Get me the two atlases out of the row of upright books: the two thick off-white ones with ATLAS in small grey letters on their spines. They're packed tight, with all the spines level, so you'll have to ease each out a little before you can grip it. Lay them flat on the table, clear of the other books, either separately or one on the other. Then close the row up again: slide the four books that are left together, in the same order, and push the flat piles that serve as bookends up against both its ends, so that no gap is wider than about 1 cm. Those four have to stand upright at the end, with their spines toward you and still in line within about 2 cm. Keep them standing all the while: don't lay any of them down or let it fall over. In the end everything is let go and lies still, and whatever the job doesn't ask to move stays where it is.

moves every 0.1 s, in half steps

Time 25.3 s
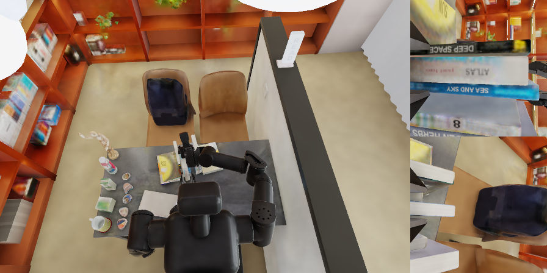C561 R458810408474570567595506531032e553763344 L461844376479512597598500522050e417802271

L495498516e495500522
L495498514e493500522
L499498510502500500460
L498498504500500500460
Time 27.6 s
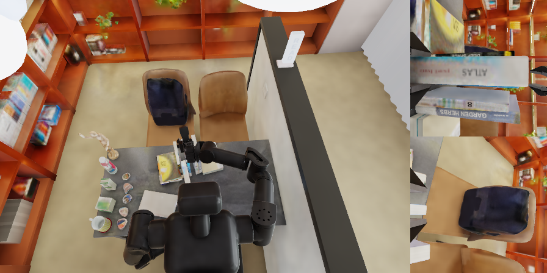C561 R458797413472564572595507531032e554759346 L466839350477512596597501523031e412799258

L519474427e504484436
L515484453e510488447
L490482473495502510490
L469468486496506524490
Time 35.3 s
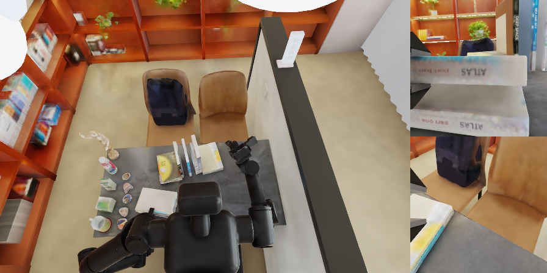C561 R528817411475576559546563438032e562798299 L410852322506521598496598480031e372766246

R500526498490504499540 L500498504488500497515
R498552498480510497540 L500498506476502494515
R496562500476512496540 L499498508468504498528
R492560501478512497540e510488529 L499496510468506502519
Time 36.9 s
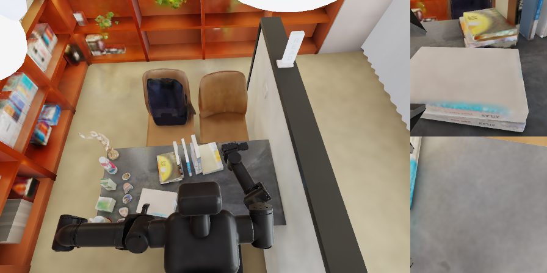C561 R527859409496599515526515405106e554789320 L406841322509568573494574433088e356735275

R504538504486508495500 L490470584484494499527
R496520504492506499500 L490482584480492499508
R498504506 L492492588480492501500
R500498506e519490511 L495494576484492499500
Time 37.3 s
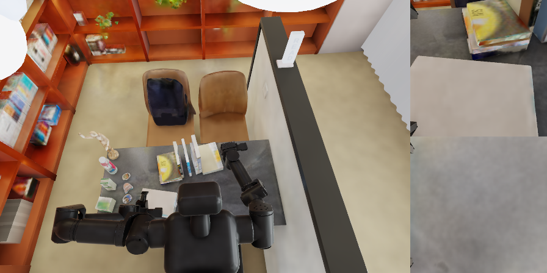C561 R526863409497600509523510403106e551787323 L405840337506579561498562421107e356731281

R502498504e523488510 L491498574482490499500
R510496505 L489504575476488498500
R504494506 L489500573482488499500
L489502569482486497500
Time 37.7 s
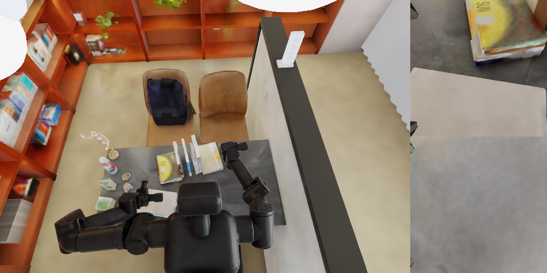C561 R527862410497599510523510403106e553786325 L402841349502588547502547412106e357743274

L493504576478484497500
Re520490507 L497498578482488495500
Re519490509 L501500582484488495500
R506498504 L497510582478488499500
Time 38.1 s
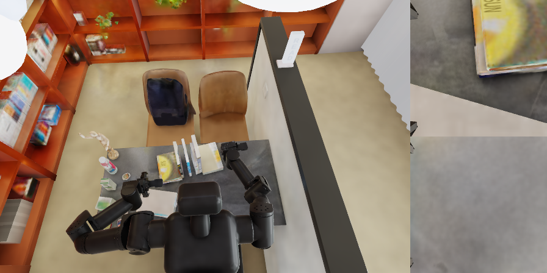C561 R527862410498599510523510403106e555785326 L401844361500595531510531405106e363760276

L503510572480490497500
R496502498 L507514573482490497500
L506524565480490497500
Re516490507 L510528561480492497500
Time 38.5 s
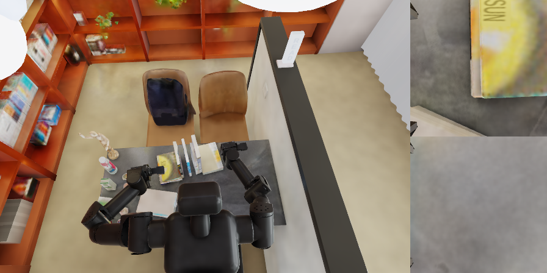C561 R527863409497599510522510403106e555784326 L401849372499599516517516403106e371771289

Re517490509 L505512540490494497500
R506498502 L508512531492496497500
L507518522488496499500
L508520525488496499500
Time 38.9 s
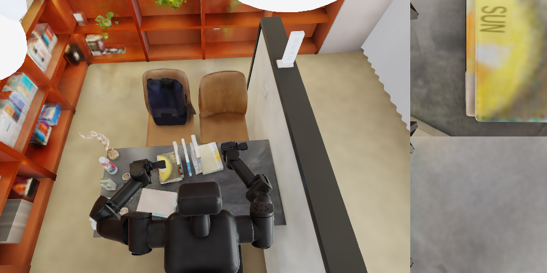C561 R527862410498599510523510403106e557783327 L401853378499600508520508402106e376775297

L509514523492496497500
L507512516494496498500
L507510513494496498500
Re513490509 L507508509494498498500
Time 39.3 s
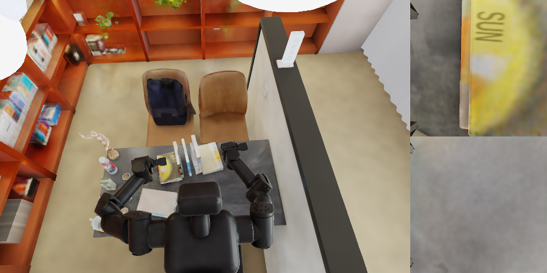C561 R527863409497599510522510403106e557783327 L401855381499600505522505403106e380776302

Re513490509 L505506508494498498500
R504498502 L505508508494498500500
L507508509494498500500
R496502496 L508506507
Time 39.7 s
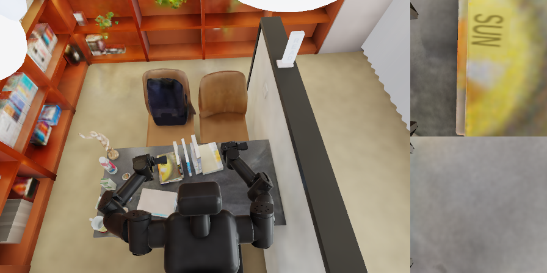C561 R527862410498599510523511403106e558782328 L402857383499600501523502403106e382777305

R498502496 L504502504
hold
L504500498
L506500498
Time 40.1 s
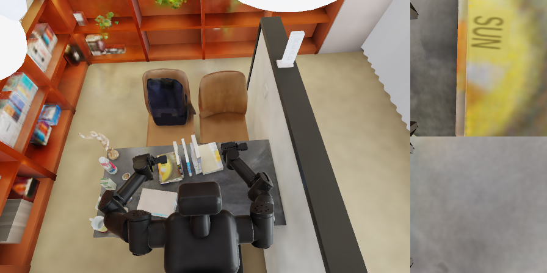C561 R527862409497599510523510403106e559782328 L402857383499600501523501403106e383777305

L506500498
L504500498
hold
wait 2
R496512498496500498500 L504528502
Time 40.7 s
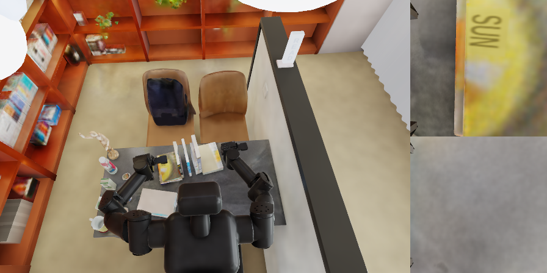C561 R527863410498600510523510403106e558782328 L402858384500600501523501403106e383777305

R494524496490500497500 L508558503498500498500
R490522495490498497500 L510556497
R490532499 L508550499
R490550499 L508554503
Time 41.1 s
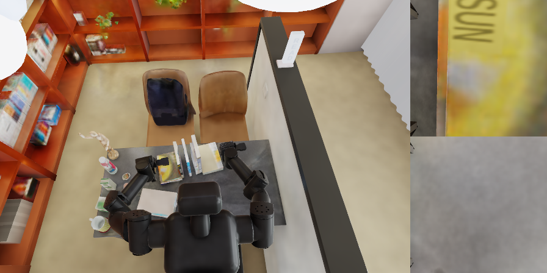C561 R526869410499600506523506403106e552780331 L404868384500600500523500403106e388780307

R489546491 L512546501
R486530493 L514530501
R480514495 L516514505
R478504493 L518506505
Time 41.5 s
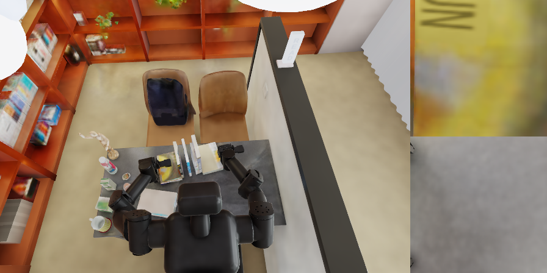C561 R523874409499600505523505403106e546779332 L407874384501600500523499403106e392782309

R480502495 L518500505
R480502493e494494506 L516500505
R481504491e496494506 L514500503
R482500495 L518500505
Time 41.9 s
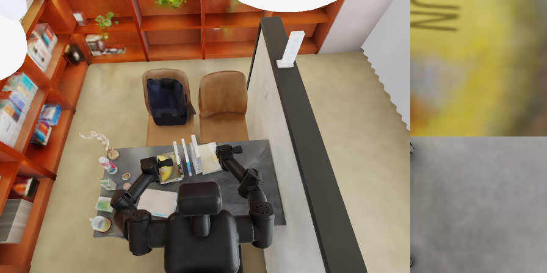C561 R521874408500600505522505403106e546779333 L408874385500600500524500403106e393783310

R476500494 L522500505
R470500494 L526500506
R466500492 L526500506
R464500492 L528500506
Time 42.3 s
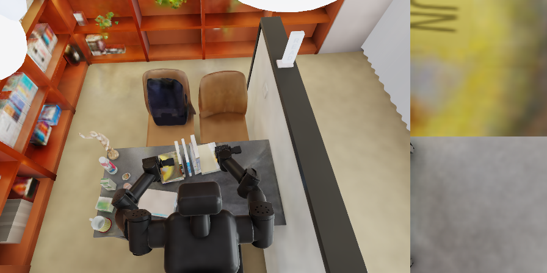C561 R520874408501600505522505403106e544779333 L411874386500600500524500403106e395783311

R464500492 L526500504
R465500490 L524500504
R471502490 L522500503
R471502490 L522500503
